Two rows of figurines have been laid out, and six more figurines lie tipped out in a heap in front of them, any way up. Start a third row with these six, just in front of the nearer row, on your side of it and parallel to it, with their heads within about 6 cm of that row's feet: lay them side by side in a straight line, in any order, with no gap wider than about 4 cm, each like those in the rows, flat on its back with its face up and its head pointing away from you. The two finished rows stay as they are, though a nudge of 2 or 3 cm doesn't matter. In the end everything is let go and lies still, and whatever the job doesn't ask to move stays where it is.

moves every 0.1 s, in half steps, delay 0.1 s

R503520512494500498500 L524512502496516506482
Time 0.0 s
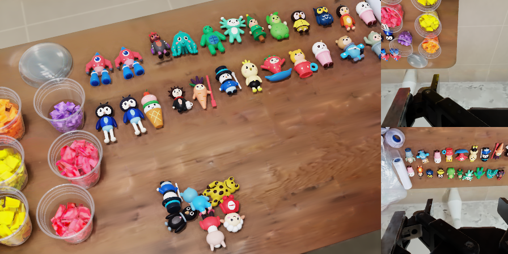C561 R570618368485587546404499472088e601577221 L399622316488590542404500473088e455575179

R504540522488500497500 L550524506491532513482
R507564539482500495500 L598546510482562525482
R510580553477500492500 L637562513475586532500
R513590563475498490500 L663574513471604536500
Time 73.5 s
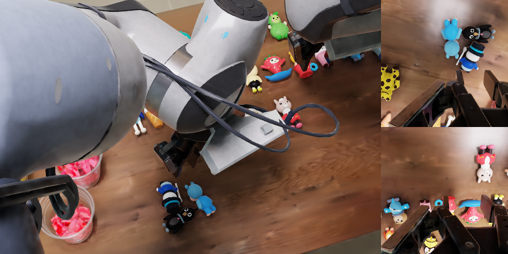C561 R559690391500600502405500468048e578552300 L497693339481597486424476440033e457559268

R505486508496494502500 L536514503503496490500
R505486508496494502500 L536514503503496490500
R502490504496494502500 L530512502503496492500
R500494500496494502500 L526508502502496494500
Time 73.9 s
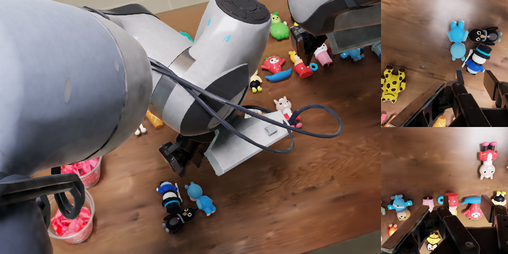C561 R560688393500600502405500468048e578552300 L499695340482598487423478440033e457559268

R496498496496492502500 L522504500502496494500
R496498496496492502500 L520502500502496494500
R497498494496494502500 L518502499502496494500
R496498496 L518502499502496494500
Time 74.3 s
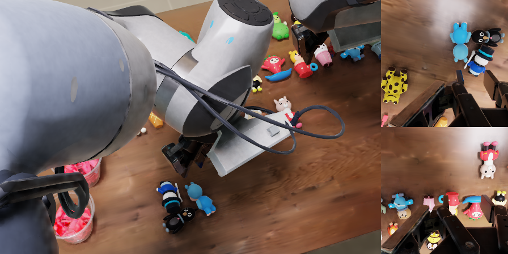C561 R560688393500600501406500466048e578552300 L501695340483598487424479439033e458559269

R496498498 L514502499500496494500
R496500500 L508502499
R496500500
R496500500
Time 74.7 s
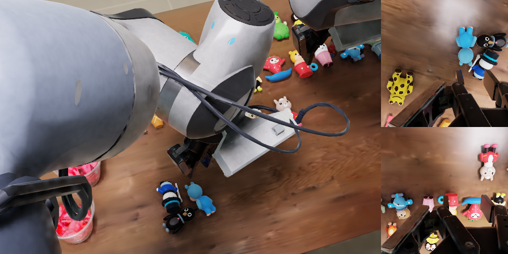C561 R560688393500600500406500465048e578552300 L503695340485598487424481438033e458559269

hold
hold
hold
hold
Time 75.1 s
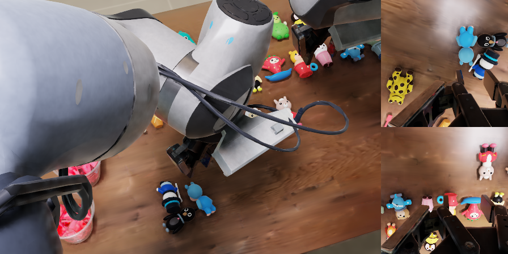C561 R560688393499600500406499465048e579552300 L503695340485598487425481437033e459560269

R517502507 L501522488509504507500
R537502513 L504542478517506513500
R556502521 L500556476519506518500
R566502524 L496556478517506515500
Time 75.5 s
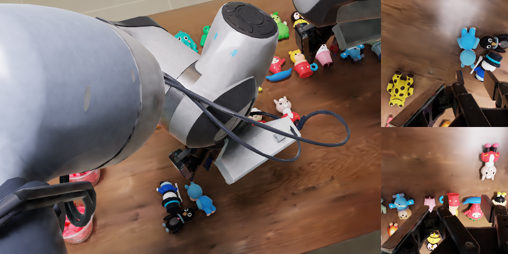C561 R564688394499600500406499465048e579552300 L504699338482598492424481438033e460560269

R558502523 L493546487513504513500
R549504520 L486538501509502509500
R535504517 L481530507507502507500
R523504512 L483520509507502507500
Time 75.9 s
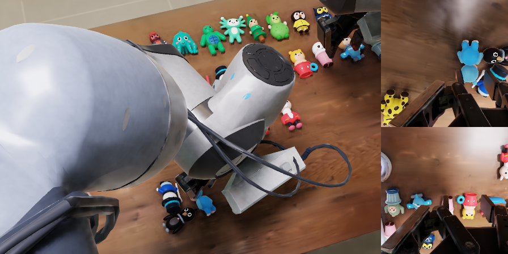C561 R572687397499600500406499466048e580552301 L504706335479598496424481438033e463562270

R511504507 L483518507506500504500
R506504504 L488516505506500504500
R502504502 L488516505506500504500
L488516505506502504500
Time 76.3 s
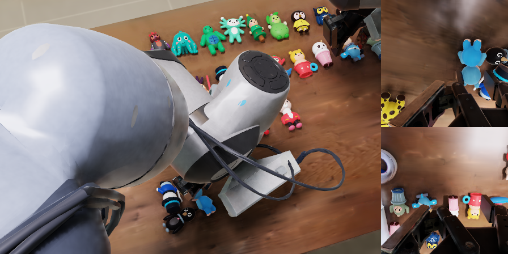C561 R574688398499600500406499466048e581553302 L503709336478598496424481438033e464563271

L488518503506502504500
L490514503506502504500
L490510503504500504500
L492508503
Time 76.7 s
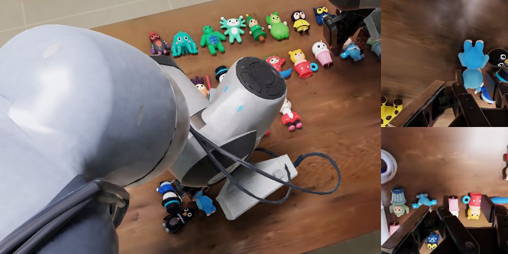C561 R574688398499600500406499466048e580553302 L502712336478598497424481438033e465564272

L492506505
L494502505
L494502505506500504500
L494500505506500502500
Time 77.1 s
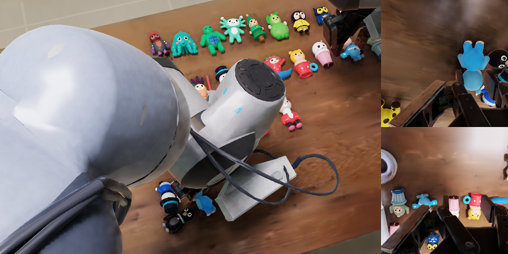C561 R574688398499600500406499466048e580553303 L502713335478597496424481438033e465564273

L494500505506502502500
L494500505
L494500502
L496500502
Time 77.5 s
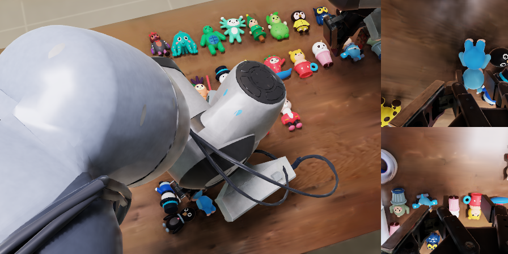C561 R574688398499600500406499466048e580553303 L501713336477597498424481438033e465564273

L498498500
hold
hold
hold
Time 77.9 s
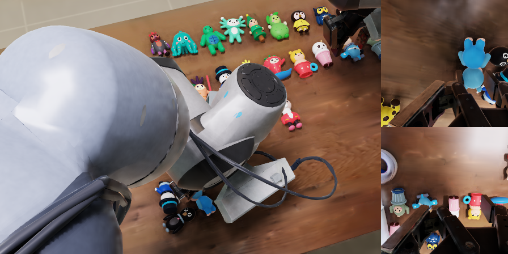C561 R574688398499600500406499466048e580553303 L501713336477597499424481438033e465564273

L500498498500500500467
L500498498500500500467
L500498498498500500467
L500498498498500500474
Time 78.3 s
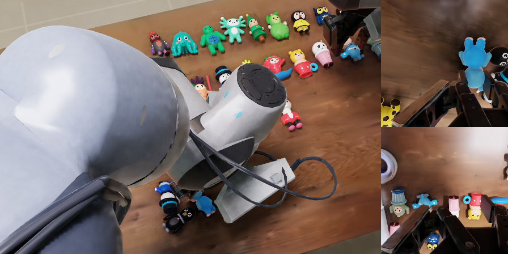C561 R574688398499600500406499466048e580553303 L501713336477597499424481438026e465564273

L500498498498500500474
L500498498498500500474
R485494491501498514506 L500474498
R471488482500496526506 L500450498
R453478466500494546506 L500418504499500492490
R442468451499492558500 L499392508495500484490
